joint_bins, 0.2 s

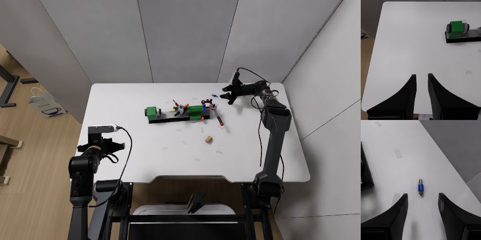R joints -8 144 -108 59 58 -110, 540 -214 53, 31 70 -64, 92 -38 2, 45. L joints 4 31 -35 -1 57 1, 168 317 260, 64 4 -77, 6 -100 -1, 17. Camera -126 32 1012, 46 0 -89, 0 -100 0

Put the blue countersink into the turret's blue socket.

129 129 127 128 127 128 70 128 128 128 128 128 128 45
